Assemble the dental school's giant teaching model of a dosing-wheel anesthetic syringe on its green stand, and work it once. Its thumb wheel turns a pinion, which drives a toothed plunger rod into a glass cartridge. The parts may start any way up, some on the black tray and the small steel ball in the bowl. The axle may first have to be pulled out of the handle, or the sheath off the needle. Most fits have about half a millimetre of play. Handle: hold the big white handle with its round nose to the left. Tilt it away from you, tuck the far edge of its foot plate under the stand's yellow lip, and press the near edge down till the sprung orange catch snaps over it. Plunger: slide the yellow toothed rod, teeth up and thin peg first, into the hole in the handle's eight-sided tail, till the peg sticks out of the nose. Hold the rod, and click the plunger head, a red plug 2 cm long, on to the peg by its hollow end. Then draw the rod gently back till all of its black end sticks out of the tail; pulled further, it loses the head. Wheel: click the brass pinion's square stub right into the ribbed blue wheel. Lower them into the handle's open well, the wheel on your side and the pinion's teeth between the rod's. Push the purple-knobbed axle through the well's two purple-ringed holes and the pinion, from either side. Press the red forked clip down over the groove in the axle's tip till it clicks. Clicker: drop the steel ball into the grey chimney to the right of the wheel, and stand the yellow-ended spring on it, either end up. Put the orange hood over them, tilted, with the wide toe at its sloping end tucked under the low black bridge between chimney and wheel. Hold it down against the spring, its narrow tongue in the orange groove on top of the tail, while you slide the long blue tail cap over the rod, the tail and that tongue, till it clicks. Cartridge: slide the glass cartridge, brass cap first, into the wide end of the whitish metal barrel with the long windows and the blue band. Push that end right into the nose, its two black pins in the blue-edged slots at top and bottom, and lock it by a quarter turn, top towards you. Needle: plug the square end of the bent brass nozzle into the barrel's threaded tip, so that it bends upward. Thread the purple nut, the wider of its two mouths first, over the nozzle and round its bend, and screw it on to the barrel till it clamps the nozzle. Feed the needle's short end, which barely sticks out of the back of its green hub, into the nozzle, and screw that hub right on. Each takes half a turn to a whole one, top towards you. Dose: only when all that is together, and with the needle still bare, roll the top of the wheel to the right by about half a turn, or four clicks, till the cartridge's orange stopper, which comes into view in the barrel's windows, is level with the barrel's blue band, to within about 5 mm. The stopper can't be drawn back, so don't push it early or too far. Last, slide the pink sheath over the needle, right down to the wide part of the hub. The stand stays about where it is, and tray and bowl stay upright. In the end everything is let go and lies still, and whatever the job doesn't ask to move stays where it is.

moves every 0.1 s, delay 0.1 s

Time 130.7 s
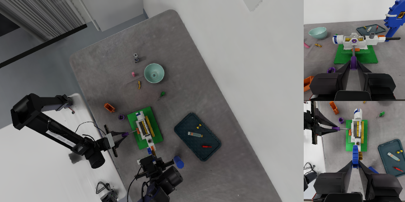C584 R500685203487595529593502536016 L465709228579553531535502406017

L504490499497498496490
L504490499498499496490
L504491499498499496490
L504491499498499496490
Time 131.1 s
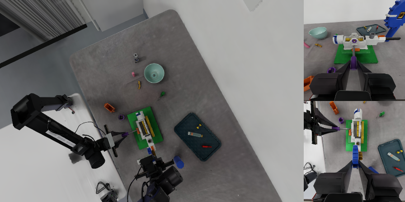C584 R500685203487595529593502536016 L465709229579554531536502407017

L504491499497499496490
L504491499497499496490
L504491499498499496490
L504491499498499496490
L504491499498499496490
L504491499498499496490
L504491499498499496490
L504491499498498496490
L504491499498499496490
L504492499498499497490
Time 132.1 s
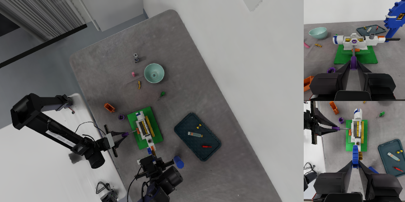C584 R500685203487595529593502536016 L465709228579553531536501407017

L504493499498499497490
L503494499498499497490
L503494499498499497490
L503493499498499498490
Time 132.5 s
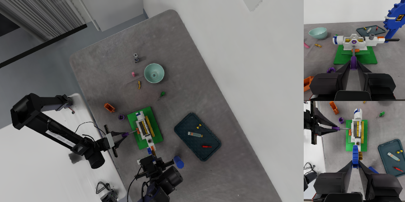C584 R500685203487595529593502536016 L465709228579553531536500407017

L503494500
L503494500
L503494499498499497490
L503494499498499497490
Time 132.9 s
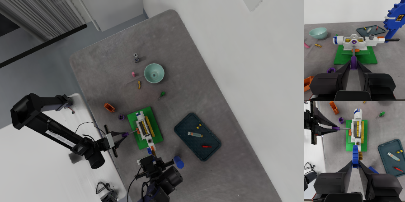C584 R500685203487595529593502536016 L465709228579553531536501407017

R495499514 L503494499498499498490
R489499528 L503494500
R486498538 L503494500
R492497525501501499490 L503494499498499497490
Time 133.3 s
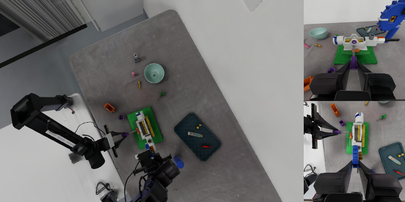C584 R497685210486595528593503537016 L465708228579553531536501407017

R493497525 L503494499498499497490
R492497529 L503494499498499497490
R489497533 L503494500
R492498526 L503494500
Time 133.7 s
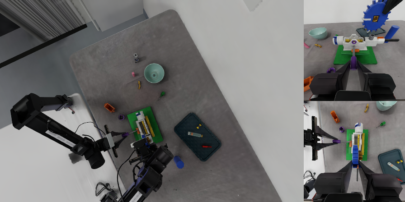C584 R493685220487595528593502538016 L466708228579553531536500407017

R496502519 L503495500
R497506515501502498490 L502495500
R498507514 L502495500
R499507512 L502495500
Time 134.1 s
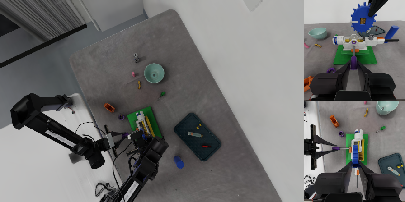C584 R490687227487595528593502537016 L466708228579553531536500407017

R499506510 L502494500
R499506508 L502494500
R499505508 L502495500
R500505508 L502496500
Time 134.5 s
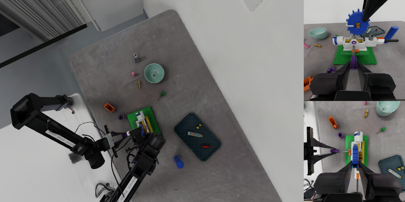C584 R489689230488595528593501537016 L466708228580552530536500407017

R500505508 L502496500
R500503506 L502496500
R500501504 L501497500
R501500503 L501497500
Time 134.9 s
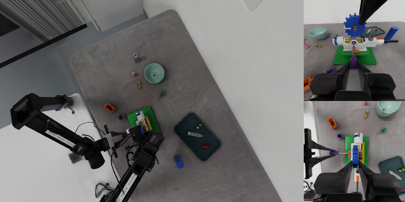C584 R488690232488595528593501536016 L466708228580552531536499407017

R501501502 L501497500
R502501502 L501497500
R502500502 L501497500
R501499502 L501498500
R501500502
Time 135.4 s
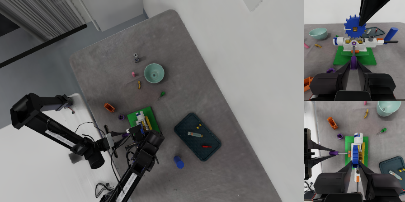C584 R488690232488595528593501536016 L466707228580552531536499407017

R502500502
R502500502
R501500502
R501500502
R502500502
R502499502
R502499502
R501499502
R501499502
R502499502
R502499502
R501499502
R501499502
R501499502
R501499502
R502499502
R501499502
R501499502
R501500503505501501490
R501500503509501502490
R501498503507501502490
